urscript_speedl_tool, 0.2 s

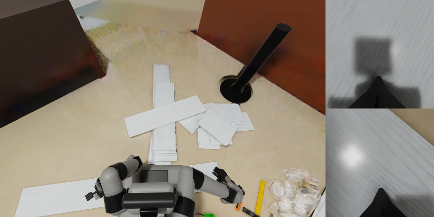R 457 1311 116, -46 80 38, 63 0 77, 0. L -460 1310 -22, -37 89 -26, -58 -1 81, 0. Camera 1331, 2 87 49, 100 -2 0

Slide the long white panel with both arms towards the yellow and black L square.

speedl(in_tool([-0.012, 0.017, -0.007, -0.06, -0.03, 0.08]), a=5) # right
rq_move(255) # right
speedl(in_tool([-0.018, -0.011, -0.008, -0.01, 0.01, -0.01]), a=5) # left
rq_move(255) # left
